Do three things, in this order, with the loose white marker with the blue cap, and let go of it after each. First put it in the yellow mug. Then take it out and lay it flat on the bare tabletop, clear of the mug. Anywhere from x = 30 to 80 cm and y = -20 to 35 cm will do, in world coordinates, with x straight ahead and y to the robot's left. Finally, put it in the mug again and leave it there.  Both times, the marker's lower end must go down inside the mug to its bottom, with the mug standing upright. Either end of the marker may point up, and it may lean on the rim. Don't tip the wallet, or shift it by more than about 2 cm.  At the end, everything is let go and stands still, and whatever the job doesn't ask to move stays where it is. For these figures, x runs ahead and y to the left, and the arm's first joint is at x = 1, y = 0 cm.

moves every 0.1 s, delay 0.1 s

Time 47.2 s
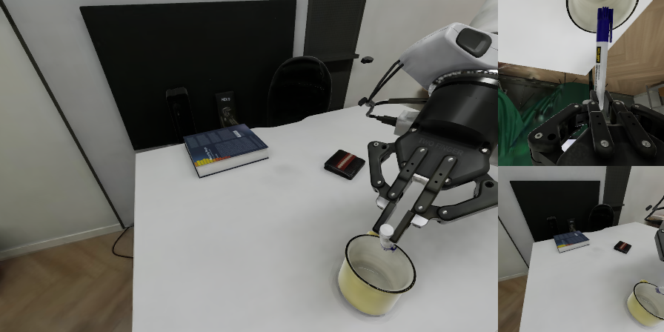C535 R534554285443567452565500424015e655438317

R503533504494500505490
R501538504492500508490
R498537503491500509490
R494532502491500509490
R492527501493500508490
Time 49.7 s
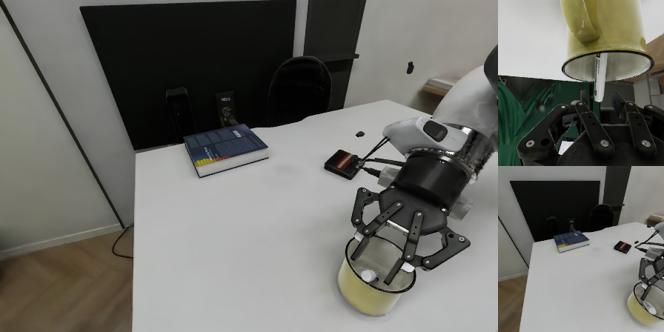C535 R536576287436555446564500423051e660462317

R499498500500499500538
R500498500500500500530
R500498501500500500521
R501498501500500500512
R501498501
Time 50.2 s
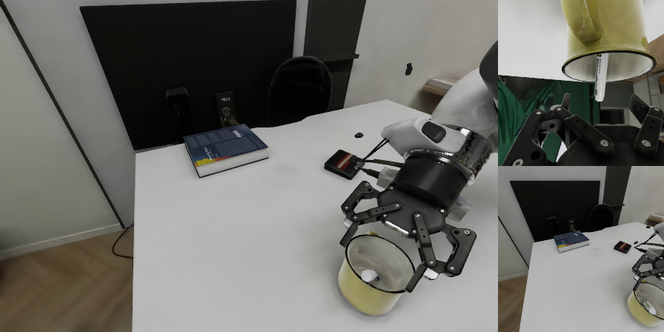C535 R535576287436555446565500424089e660462317

R501498501
R501498500
R502499500
R502499500
R502499500
R502499500
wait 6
R508492505
R515485512
R522473519
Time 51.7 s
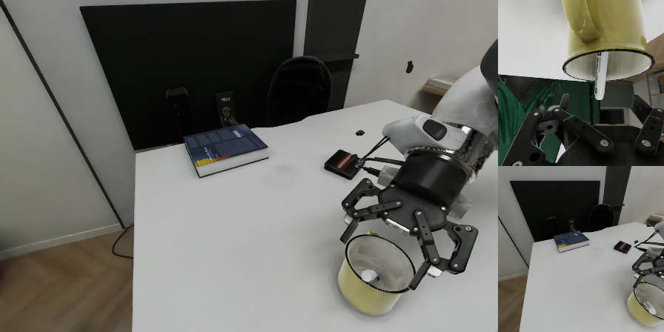C535 R537575288436555446565500424089e662460317

R527462523
R526458521
R523457517
R517465510
R511473505
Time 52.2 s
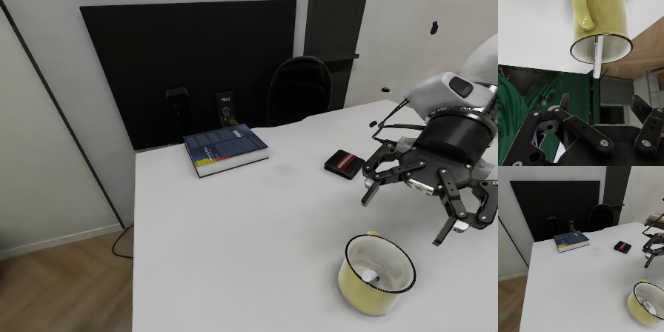C535 R545561296435554446565501424089e671450315

R505484502
R501492501
R499497501
R498498502
R498499503
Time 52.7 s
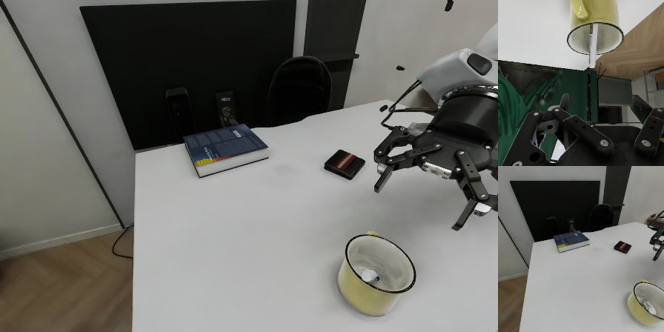C535 R547558295436554445565500424089e673445314

R498499504
R498499503
R499500503
R499501502
R499501501
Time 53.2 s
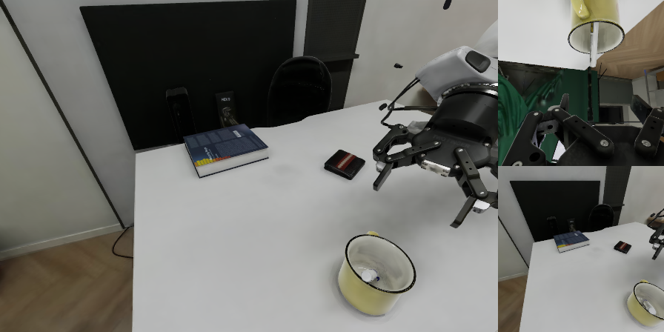C535 R547557296436555446565499424089e673445314

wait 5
R499501501
R500501502
R500501502
hold
hold
hold
hold
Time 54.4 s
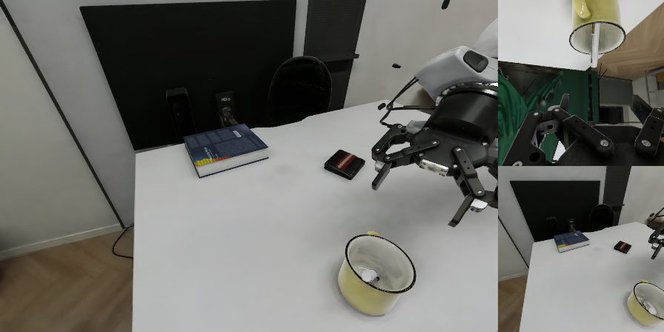C535 R546557296436555446565500424089e673445314

hold
hold
hold
hold
hold
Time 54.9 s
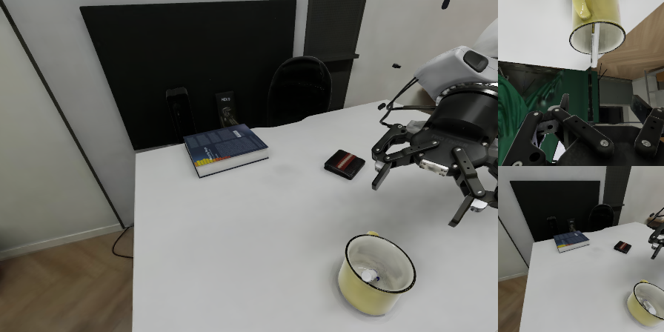C535 R546557296436555446565500424089e673445314

hold
hold
hold
hold
hold
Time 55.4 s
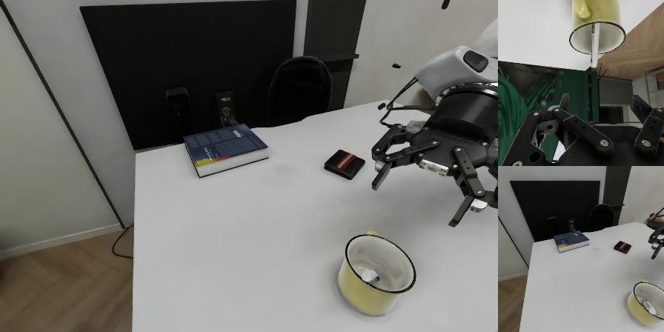C535 R546557296436555446565500424089e673445314

done
